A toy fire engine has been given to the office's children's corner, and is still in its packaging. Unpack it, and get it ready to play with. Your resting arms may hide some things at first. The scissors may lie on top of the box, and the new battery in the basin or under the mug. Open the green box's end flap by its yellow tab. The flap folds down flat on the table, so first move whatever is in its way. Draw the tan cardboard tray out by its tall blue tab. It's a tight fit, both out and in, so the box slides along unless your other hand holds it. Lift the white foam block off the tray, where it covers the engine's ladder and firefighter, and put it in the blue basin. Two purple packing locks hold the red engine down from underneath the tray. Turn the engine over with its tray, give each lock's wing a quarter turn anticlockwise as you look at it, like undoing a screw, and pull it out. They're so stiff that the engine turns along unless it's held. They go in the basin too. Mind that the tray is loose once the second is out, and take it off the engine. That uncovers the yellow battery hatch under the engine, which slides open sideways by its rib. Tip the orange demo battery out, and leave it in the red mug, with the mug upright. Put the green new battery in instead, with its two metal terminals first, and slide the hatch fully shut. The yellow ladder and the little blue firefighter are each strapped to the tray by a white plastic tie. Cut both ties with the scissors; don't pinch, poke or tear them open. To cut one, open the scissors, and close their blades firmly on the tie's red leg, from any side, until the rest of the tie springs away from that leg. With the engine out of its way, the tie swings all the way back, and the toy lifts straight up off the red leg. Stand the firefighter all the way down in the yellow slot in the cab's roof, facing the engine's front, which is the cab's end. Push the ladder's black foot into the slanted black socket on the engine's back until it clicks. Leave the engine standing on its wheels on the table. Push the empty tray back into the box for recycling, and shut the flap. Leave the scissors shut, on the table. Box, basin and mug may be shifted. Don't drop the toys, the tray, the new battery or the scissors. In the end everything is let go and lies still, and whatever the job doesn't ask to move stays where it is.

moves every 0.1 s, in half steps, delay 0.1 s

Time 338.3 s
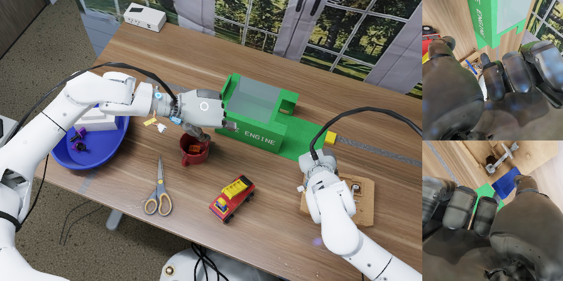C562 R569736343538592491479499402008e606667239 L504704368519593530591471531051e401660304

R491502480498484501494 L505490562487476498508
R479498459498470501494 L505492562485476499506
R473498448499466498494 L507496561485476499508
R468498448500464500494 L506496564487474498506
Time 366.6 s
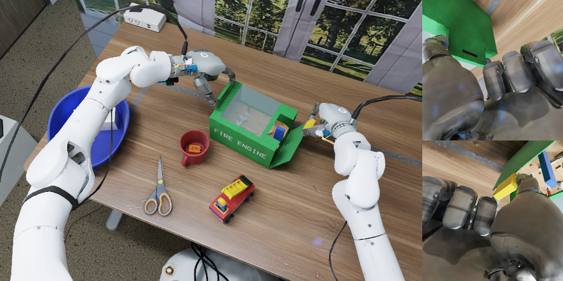C562 R568723381482597515447503415036e584686249 L506720406516598492552498586068e428662317

R468494518499500498490e492488524 L498498505
R466494518e490486527 L498498505
R477496513 L498500505
R480498509499498498490 L497500503
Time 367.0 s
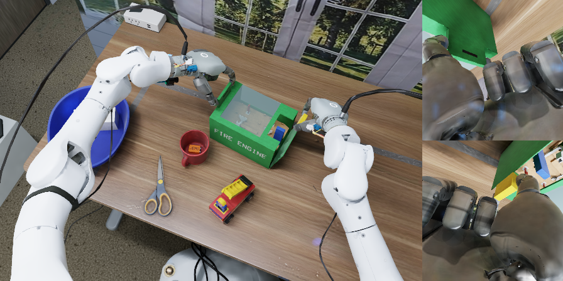C562 R564722384483597514447503416036e582685252 L506720406516598492552498586068e428662317

R480498509 L497500503
R480498509 L498498505
R482500509 L498498505
R482500509497500499490 L498498505
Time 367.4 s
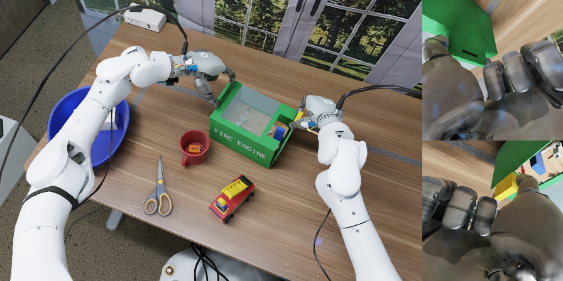C562 R561722386483598514447503415036e581684255 L506720406516598492552498586068e428662317

R484500508 L498500505
R486500507 L497500503
R491500503 L497500503
R494500500 L497498503
